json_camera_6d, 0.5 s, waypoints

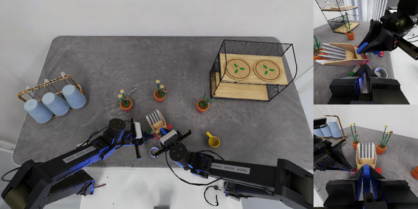R 29 117 801, -47 -49 73, 84 -49 21, 14. L -21 140 812, 86 3 50, 21 89 -41, 0. Camera 887, -1 -41 -91
{"right": {"position": [0.029, 0.117, 0.801], "rotation": [-0.255, -0.717, -0.649, 0.844, -0.492, 0.212], "gripper": 0.014}, "left": {"position": [-0.021, 0.140, 0.812], "rotation": [0.457, -0.460, -0.761, 0.211, 0.887, -0.410], "gripper": 0.000}}

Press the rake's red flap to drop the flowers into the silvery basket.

{"right": {"position": [0.029, 0.117, 0.801], "rotation": [-0.256, -0.717, -0.649, 0.843, -0.493, 0.213], "gripper": 0.000}, "left": {"position": [-0.023, 0.136, 0.816], "rotation": [0.454, -0.455, -0.766, 0.210, 0.890, -0.405], "gripper": 0.000}}
